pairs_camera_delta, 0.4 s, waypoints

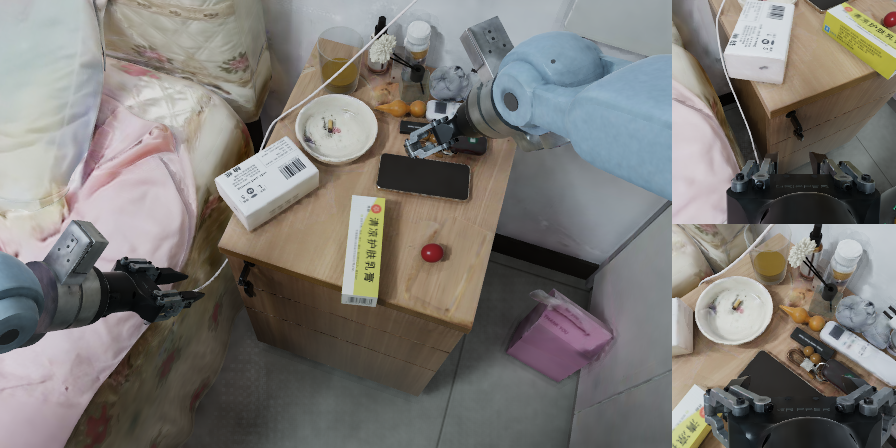R 146 -126 848, -20 4 98, 88 -43 19, 104. L -204 87 820, 44 5 90, 70 62 -37, 37. Camera 791, 2 -46 -89

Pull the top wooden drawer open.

R: position x=-1 y=+10 z=+9 rotation rx=-7.0 ry=-2.9 rz=-24.4 grip=-6 | L: position x=+34 y=-3 z=+29 rotation rx=-11.3 ry=-15.7 rz=-9.6 grip=-1
